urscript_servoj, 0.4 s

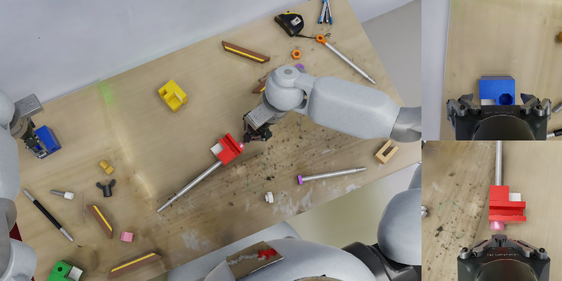R joints -36 43 -32 93 -13 -16 -65, 346 -160 29, -9 33 -94, 96 26 0, 0. L joints 10 -55 40 -39 14 12 71, 590 372 47, 0 0 -100, -99 -11 0, 92. Camera 145 41 1239, 20 -9 -98, -42 -91 0
servoj([-0.6288, 0.7471, -0.5665, 1.6218, -0.2254, -0.2817, -1.1334]) # right
rq_move(255) # right
servoj([0.1709, -0.9666, 0.7023, -0.6878, 0.2458, 0.2165, 1.2337]) # left
rq_move(26) # left

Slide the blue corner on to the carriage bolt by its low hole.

servoj([0.1760, -0.9890, 0.7029, -0.6522, 0.2443, 0.2031, 1.2199]) # left
rq_move(25) # left
